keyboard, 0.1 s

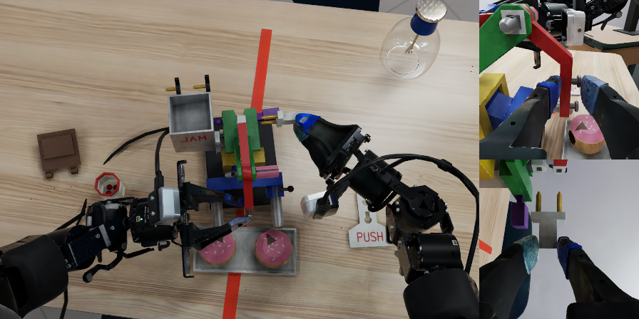R 83 721 301, -76 -1 65, 1 -100 0, 16. L 5 752 180, 99 -12 9, 9 0 -100, 19. Camera 895, 0 95 32, 100 0 0

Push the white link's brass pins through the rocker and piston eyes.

R> a3 x15 L> x16
